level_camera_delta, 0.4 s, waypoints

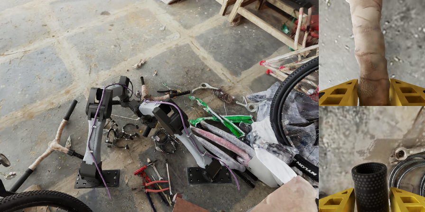R -57 1050 460, 19 98 10, 88 -12 -47, 33. L -216 1065 625, 7 98 21, 18 19 -96, 29. Camera 1123, 0 87 49, 100 1 0

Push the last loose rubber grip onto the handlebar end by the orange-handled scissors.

R553452534494455497467 L501507490498502504471
